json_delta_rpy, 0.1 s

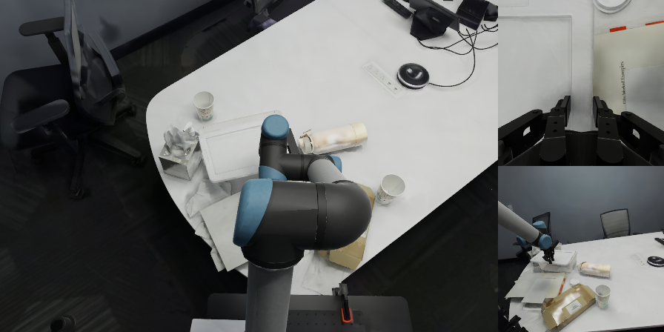R 629 97 160, 11 3 -99, -96 -26 -11, 27. Camera 31 171 1310, 46 -1 -89, -1 -100 0

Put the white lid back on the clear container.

{"arm": {"position": {"x": 3.2, "y": 0.8, "z": -0.2}, "grip": 0.00}}
